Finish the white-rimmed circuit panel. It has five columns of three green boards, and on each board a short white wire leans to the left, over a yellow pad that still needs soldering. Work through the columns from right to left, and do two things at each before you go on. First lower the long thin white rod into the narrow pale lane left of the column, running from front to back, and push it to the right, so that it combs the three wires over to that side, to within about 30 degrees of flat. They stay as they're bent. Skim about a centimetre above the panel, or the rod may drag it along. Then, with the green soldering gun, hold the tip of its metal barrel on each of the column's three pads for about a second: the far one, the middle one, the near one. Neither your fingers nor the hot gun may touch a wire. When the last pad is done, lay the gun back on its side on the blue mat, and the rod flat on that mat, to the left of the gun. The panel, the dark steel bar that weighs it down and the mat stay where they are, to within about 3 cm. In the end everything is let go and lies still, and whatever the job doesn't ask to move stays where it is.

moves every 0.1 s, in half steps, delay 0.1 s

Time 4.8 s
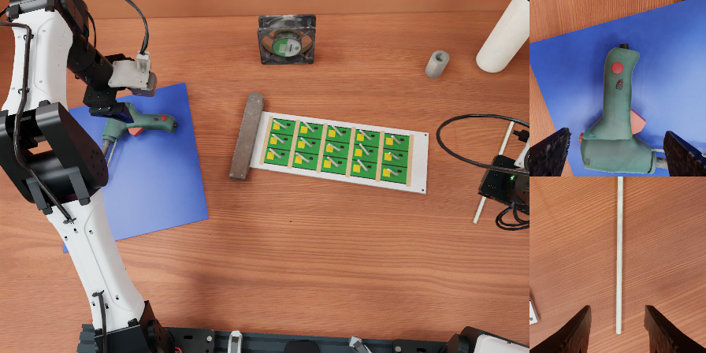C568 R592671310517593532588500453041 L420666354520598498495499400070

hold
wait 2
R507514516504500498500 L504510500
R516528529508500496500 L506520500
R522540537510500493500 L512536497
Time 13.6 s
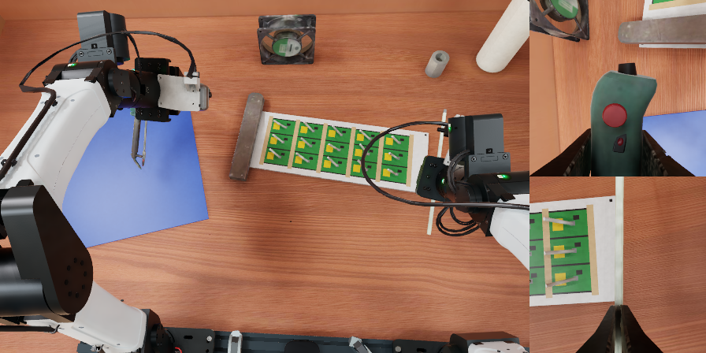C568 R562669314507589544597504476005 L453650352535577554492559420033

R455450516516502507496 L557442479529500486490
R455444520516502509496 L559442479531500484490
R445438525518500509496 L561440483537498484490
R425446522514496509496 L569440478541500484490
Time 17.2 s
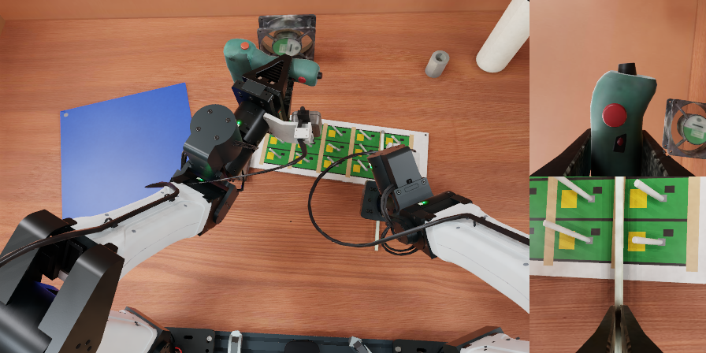C568 R542683311499589545599509485005 L500626345552498586511599495033

R498492504 L500494498
R498492504 L500494498
R498494504 L500494498
R498496504 L500494498
R498498502 L500494498
L500496498
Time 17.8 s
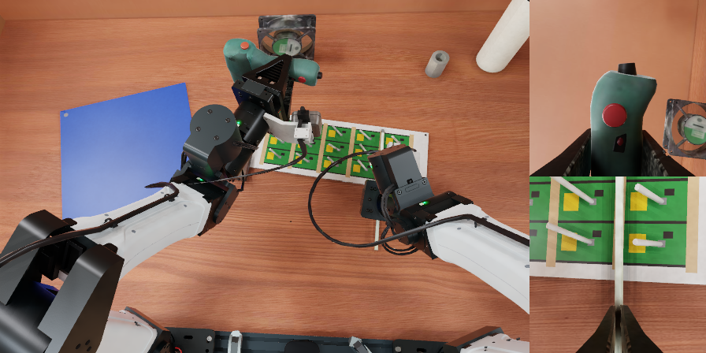C568 R542683311498589546598509485005 L500625345552498586511599496033

hold
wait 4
R516498503500504492496
R532498504501506484496
R550498505501508478496
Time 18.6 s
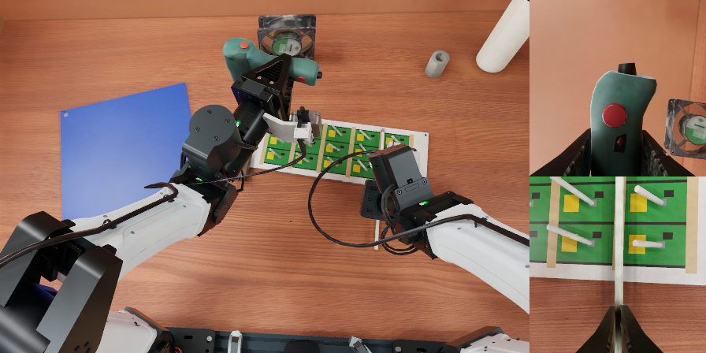C568 R542683311499589546598509485005 L500625345552498586511599496033

R564500501499508472496
R568500499496506470496
R568500497494504468496
R568498495494504466496
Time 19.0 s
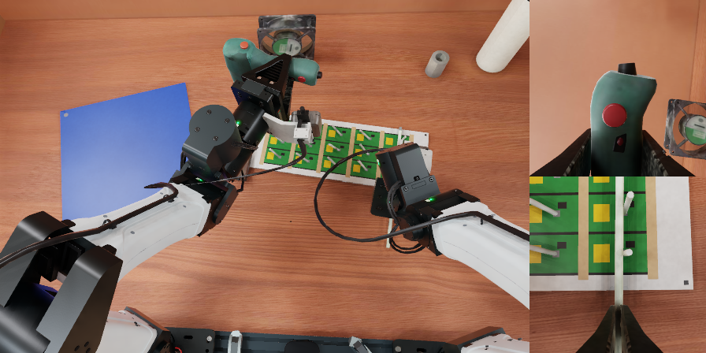C568 R550683312510588546598499480005 L500625345552498586511599496033

R568498493494504466496
R569498488492502466496 L526500497498502498490
R573498486490502466496 L552500493498506498490
R563480487495500472496 L576500492500508500490
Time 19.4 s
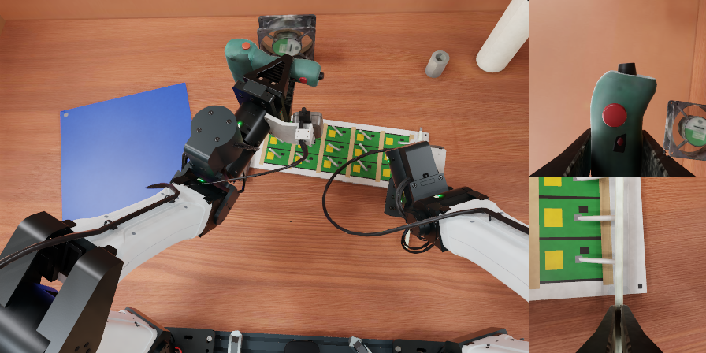C568 R559682311523587543596486476005 L502625344553498585511599496033

R551460487501498480496 L586500500500508500490
R544448490505498488496 L585502508500504500490
R541456488504496494496 L585504510498504500490
R541472484500492498496 L587504510498502500490
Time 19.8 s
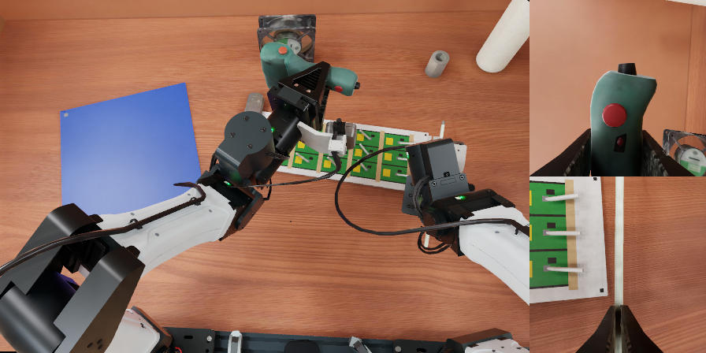C568 R567675311530584546595481474006 L516625340559497581512599495033

R537482480498488502496 L585504510498502500490
R533494474495482510496 L587506508498504500490
R530508468493476516496 L587510510498504502490
R524518465489472521496 L587510510498504502490
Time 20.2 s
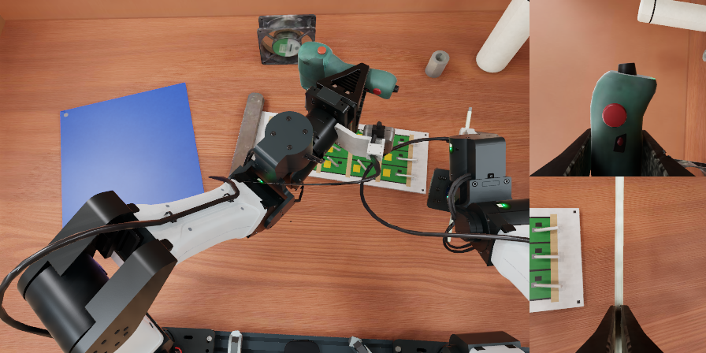C568 R575667311527581552595486472006 L530624339563496578512599495033

R519512473493468522496 L588510507498504502490
R515498485499466524496 L590510505498504500490
R514488493503464526496 L590510505498504500490
R512490493503464528496 L590512505498504502490
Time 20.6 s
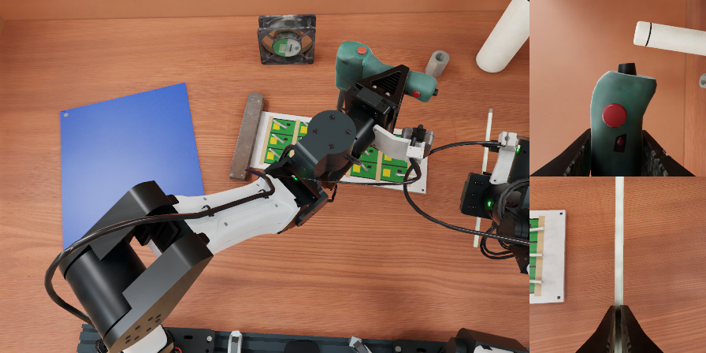C568 R583665308516582554597496477006 L544624337566496575512599494033

R510488497503462528496 L592512505498504502490
R508496496504462530496 L590512503498506502490
R511504489504460536496 L578526500498508500490
R515502485506458540496 L566540497500508500490
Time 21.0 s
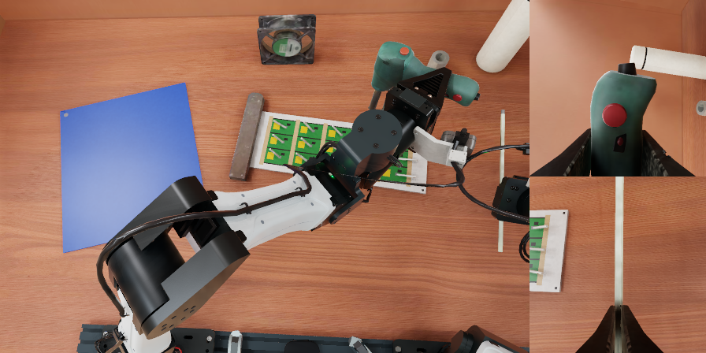C568 R590663306499583556598510486006 L558624335570497571511599493033

R515496487512458541496 L546556496498510502490
R510490495518460537496 L532560496498510502490
R504488500520464531496 L520554497498508502490
R494488504519472521496 L516544497498508502490
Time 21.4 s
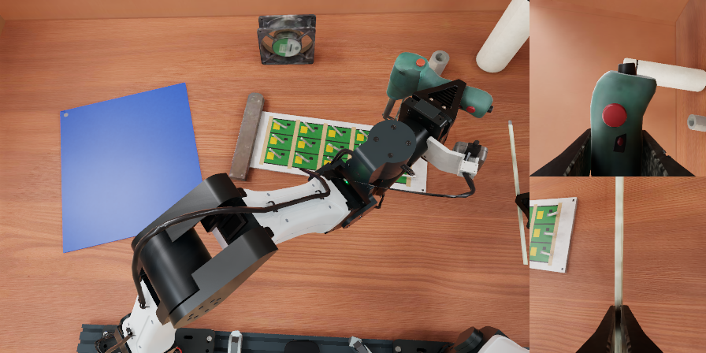C568 R596663301473580554594533498005 L564629334573495569513599494033

R488492509517478511496 L514554495496508506490
R486494509512484507496 L512562495496508506490
R486500505506490508496 L512568495494508508490
R488502503505492510496 L512572495495508510490
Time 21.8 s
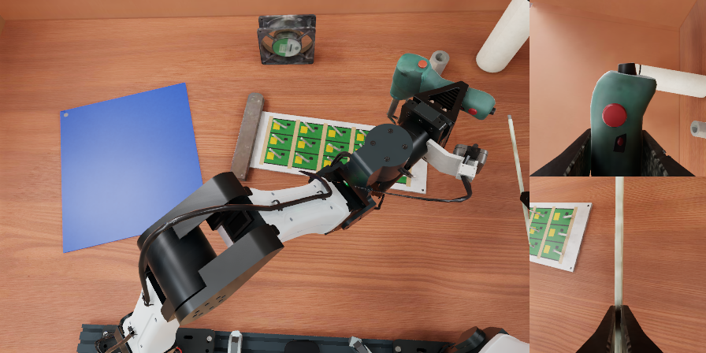C568 R596662302469577557594533506005 L564630333574493567514599495033

R488504501503494510496 L510568495494508508490
R492502500502496508496 L510564493494506508490
R496500502 L510564495494506508490
L508558498494506508490
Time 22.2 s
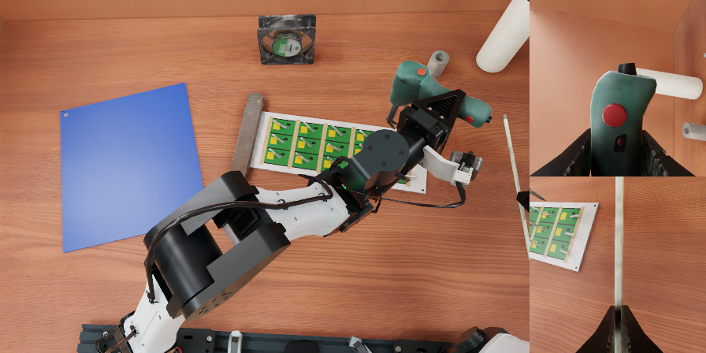C568 R595662303465575557593536509005 L565633332575493565513599495033

L508552498494504508490
L508548500494504508490
L508546500494504506490
L508546500494504506490
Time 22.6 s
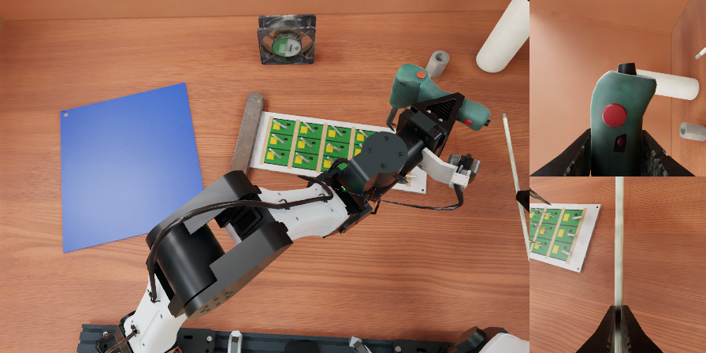C568 R595662303464574557592537509005 L565635331576494565513599494033

L508546502494502506490
L506540502496502506490
L504522500
L502504500
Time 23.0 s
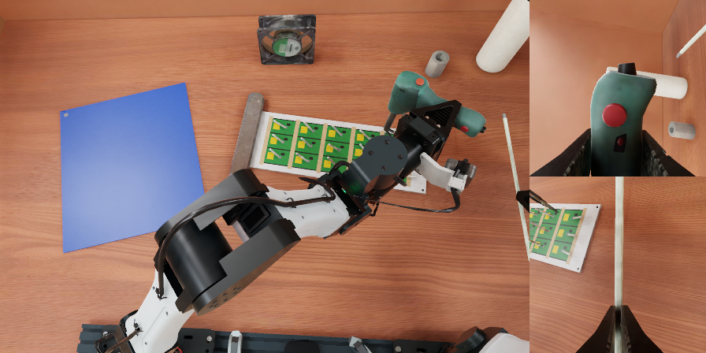C568 R595662303464574557592537509005 L566640331577497564510599492033

hold
L500496500
L498496502
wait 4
L498504498
L498508496500502500490
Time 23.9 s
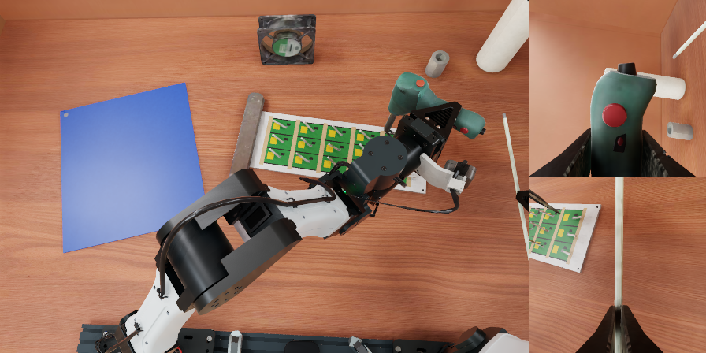C568 R595662303464574557592537509005 L566640331577497563510599492033

L498514496
L498520496
L498522498
L498524500
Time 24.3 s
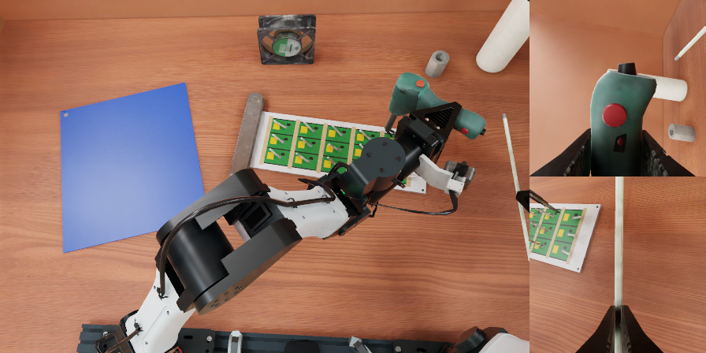C568 R595662303464574557592537509005 L566640331578496563511599493033

L500526500
L498526500
L498522500
L498522500
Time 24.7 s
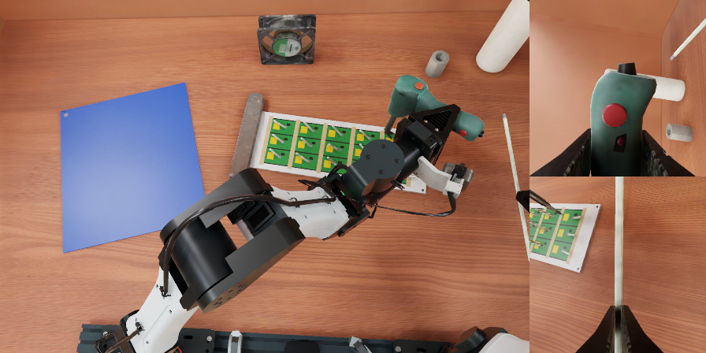C568 R595662303464574557592537509006 L566642331578496563511599493033

L498520500
L498522500
L498522500
L498522500
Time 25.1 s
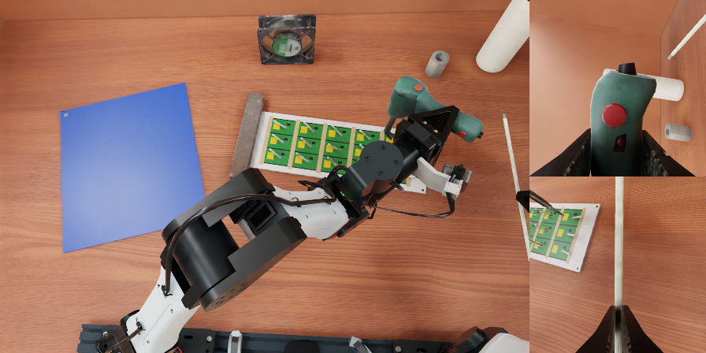C568 R595662303464574557592537509006 L566643331578496563511599493033

L498522500
L498522500
L498522500
L498520500
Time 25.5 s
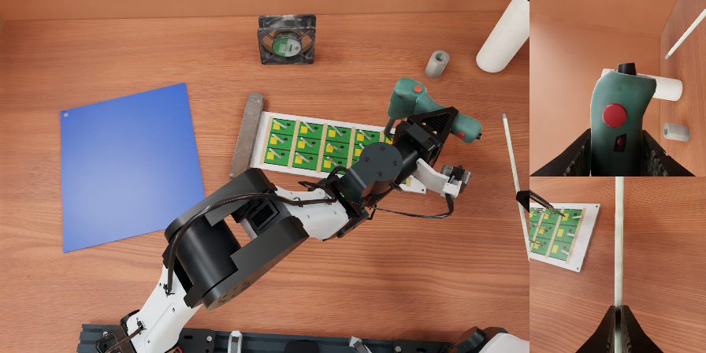C568 R595662303465574557592537509006 L566644331578496563511599493033

L498518500
L498516500
L498516500
L498514500
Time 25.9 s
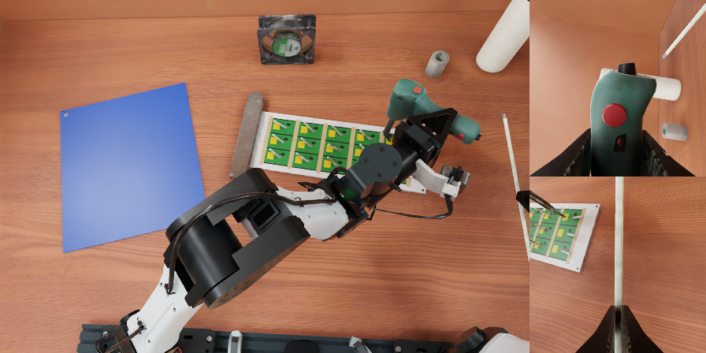C568 R595662303465574557592537509006 L566644331578496563511599493033

L500512500
L500512500
L500512500
L500512500
L500512500
L500512500
L500510500
L500500500500500500490
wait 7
L500464500502500496490
L500428502506500492490
L498392502507500488490
L498356502511498481490
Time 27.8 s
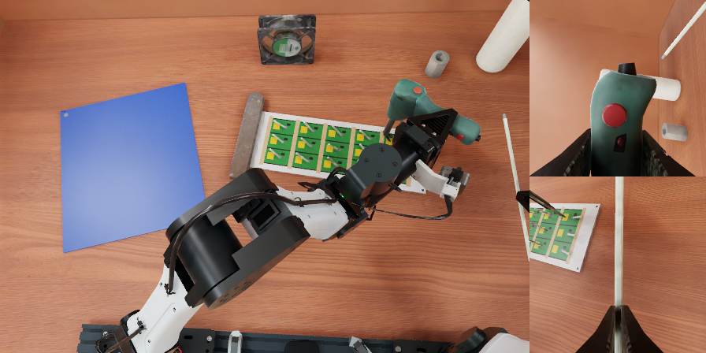C568 R595662303465574557592537509006 L566645330578497562509599493033

L500358502513498479490
L487368477513508477490
L473382451513516479490
L473394449511518481490
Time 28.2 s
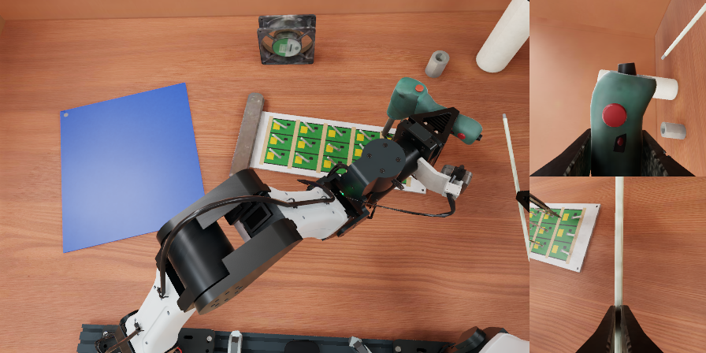C568 R595662303465574557592537509006 L565643329579500561507599491033

L481412451511520483490
L486424453511520483490
L490446462507516488490
L497454478505510488490
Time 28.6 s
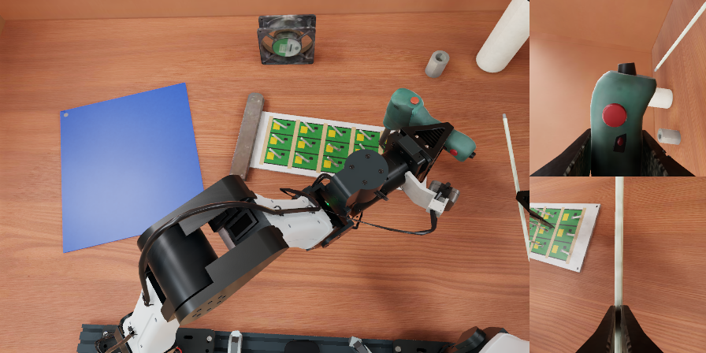C568 R595662303465574557592537509006 L562643322584500554506599490033

L501454490505506488490
L502460496505504490490
L502472498504502492490
L502478498504502492490
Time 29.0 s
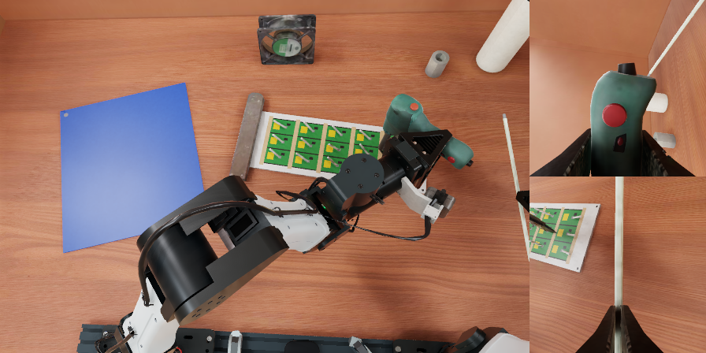C568 R595662303465574557592537509006 L562644321586500551506599490033

L502484500502502494490
L502486500
L504488498
L504492498
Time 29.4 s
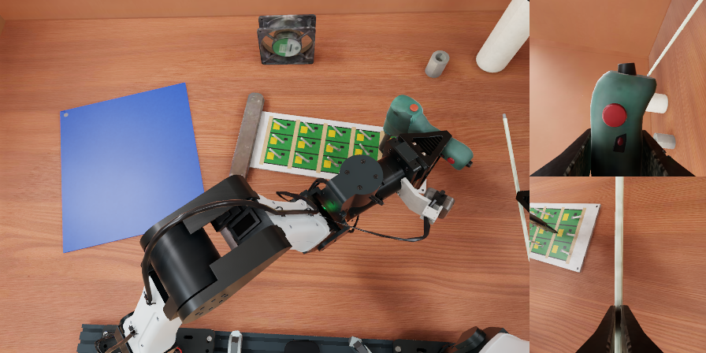C568 R595662303464574557592537509006 L562645321586499551507599491033

L502496500
L502498500
L502500498
hold
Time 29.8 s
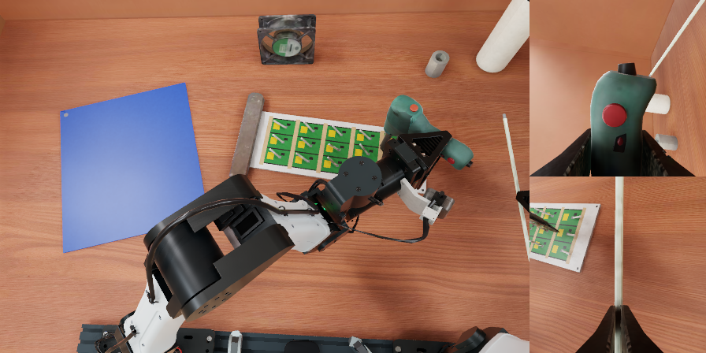C568 R595662303464574557592537509006 L562645321586497551508599492033

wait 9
L500476498
L498450494502502494490
L496424492504502492490
L493402490505502490490
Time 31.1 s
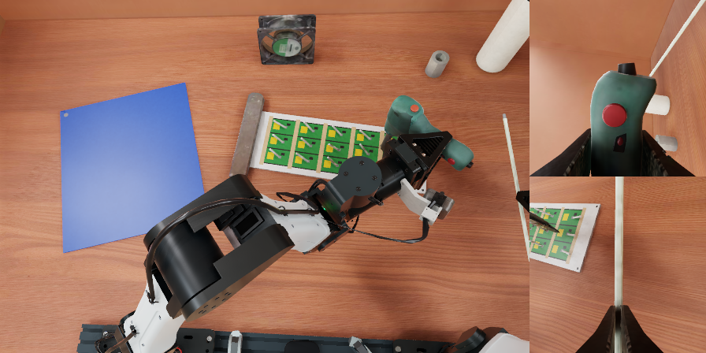C568 R595662303464574557592537509006 L562645320587498550507599491033

L482396471509508486490
L471390451515516483490
L469404446517518483490
L475416447517518483490
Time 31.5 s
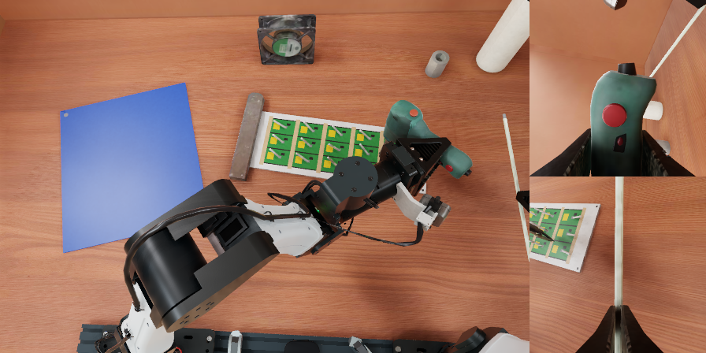C568 R595662303465574557592537509006 L560643315589500545507599487033

L486444467515512489490
L493464484512506493490
L496468496512500493490
L498474500512498495490
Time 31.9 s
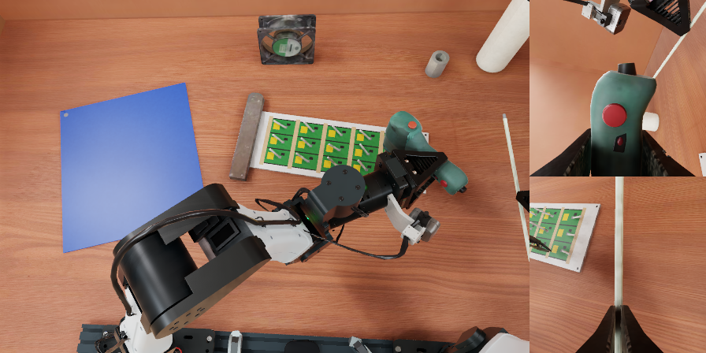C568 R595662303464574557592537509006 L558643310593499538507599486033

L498484504510498497490
L498490506510496497490
L498488504510496497490
L498494504508496500490
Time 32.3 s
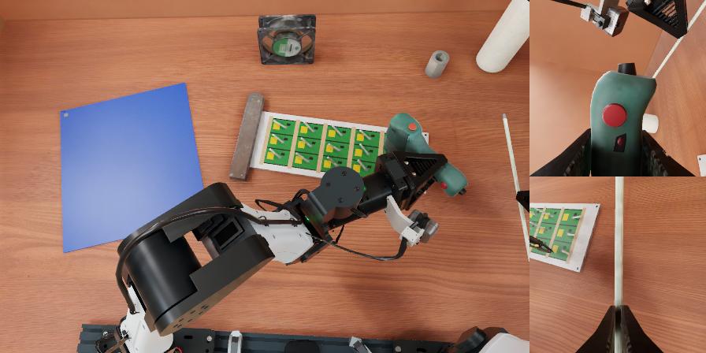C568 R595662303464574557592537509006 L559644310593499537507599486033

L498494506508496500490
L498496506508496502490
L498500506508496502490
L498504506508496502490
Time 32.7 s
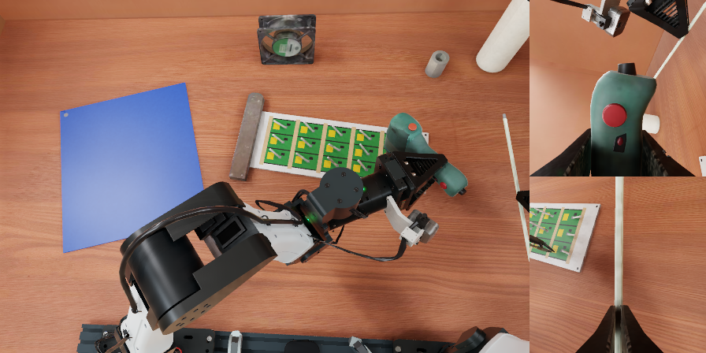C568 R595662303464574557592537509006 L559644310593498537508599486033

L498506506508496502490
L498506506506496504490
L498504506506496504490
L498504506504496504490
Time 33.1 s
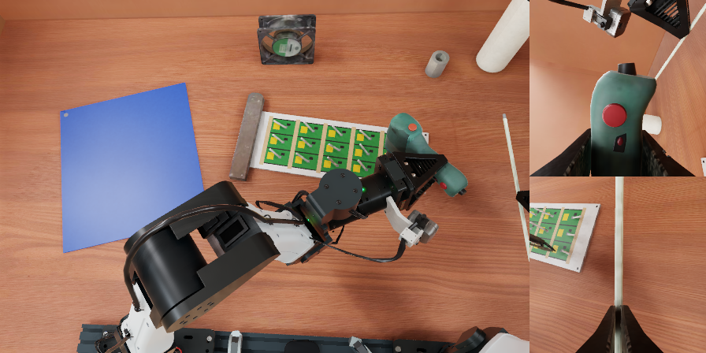C568 R595662303464574557592537509006 L559644310593496537509599488033

L498504506504496504490
L498504506504496504490
L498504506504496504490
L498504504504496504490
L498504504504496504490
L498502504
L498500506
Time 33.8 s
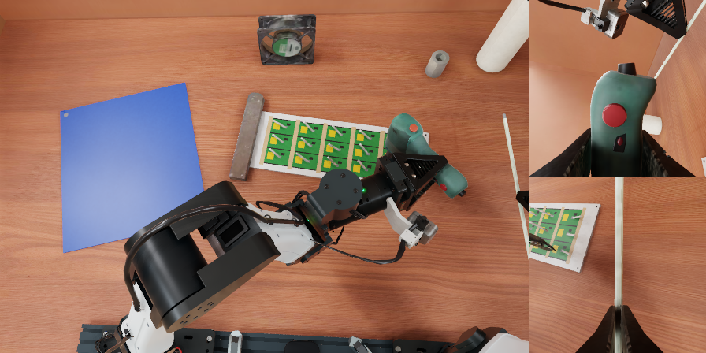C568 R595662303464574557592537509006 L559644309593497536507599489033

L496500506
L496500506
L498500504
L498500504
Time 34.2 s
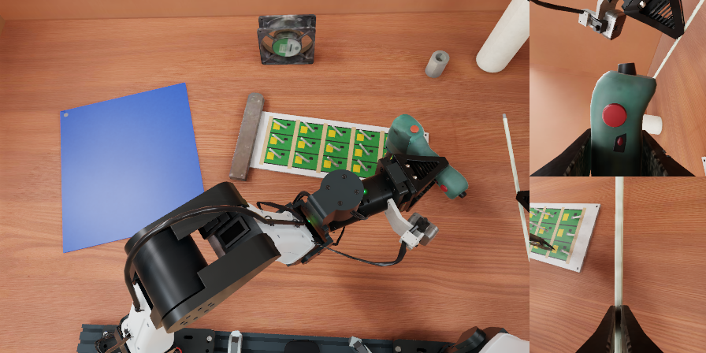C568 R595662303464574557592537509006 L559645309593497536507599490033

hold
hold
hold
hold
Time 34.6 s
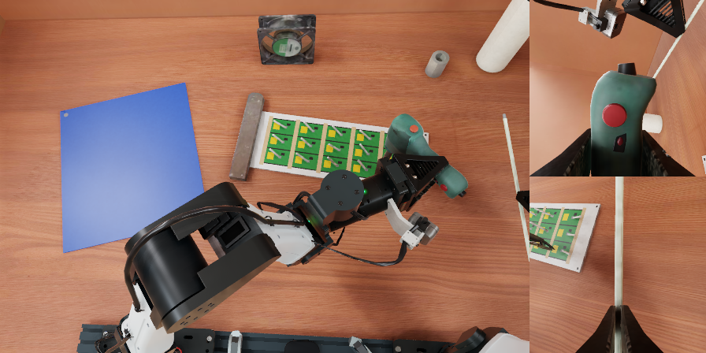C568 R595662303464574557592537509006 L559645310593497537507599490033

hold
L500468500502500496490
L500438500504500492490
L500430500505500490490
L500402498509502484490
L502372496513504477490
L504364496515504475490
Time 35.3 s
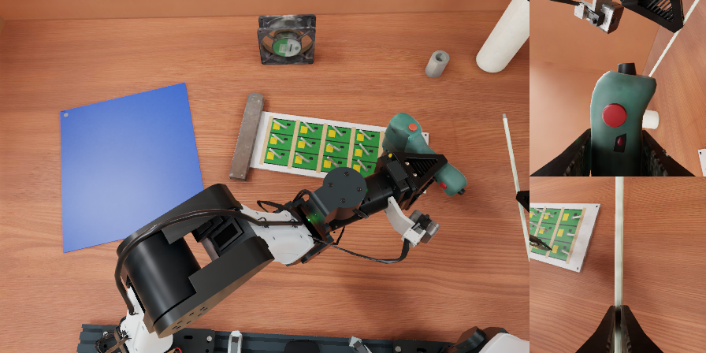C568 R595662303464574557592537509006 L559645310592502539503599488033

L500334494517504473490
L502342494519504473490
L502350492521504471490
L500340492519504471490
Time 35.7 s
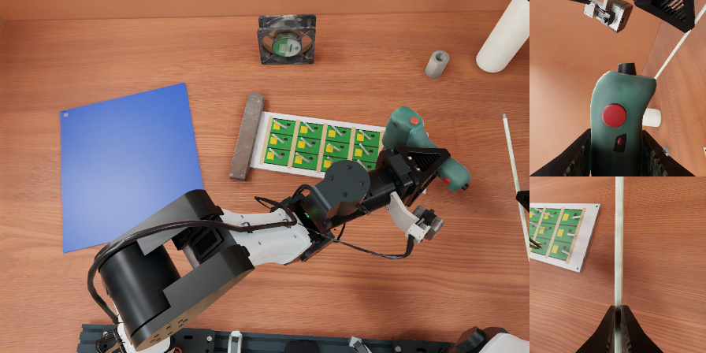C568 R595662303464574557592537509006 L558639310592502540503599488033

L497348490517504475490
L497348490519506473490
L499356490521506471490
R478500503498502498496 L472378493515504477490
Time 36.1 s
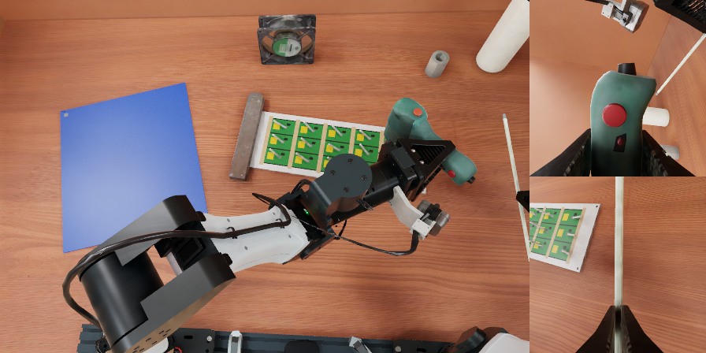C568 R595662303464574557592537509006 L558633311591501541504599488033

R456502506498504494496 L442392499511502483490
R448504505496504494496 L428394498511502485490
R428506504494506494496 L424402508513498483490
R420510506490510495496 L429414512513494483490
